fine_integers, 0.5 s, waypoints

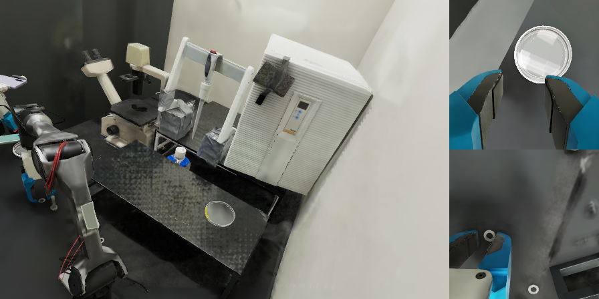R 156 114 23, 2 5 -100, 89 -45 0, 26. L 250 382 97, 27 13 -95, 39 -92 -1, 44. Camera -242 -525 782, 82 19 -54, 38 -88 27
15553,11449,2292,-26471,-16282,-737,2611,25006,38248,9700,-29774,-5959,-4549,4433

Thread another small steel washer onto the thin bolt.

15485,11391,803,-26674,-16426,-355,2708,25010,38258,9704,-29767,-5956,-4561,4389
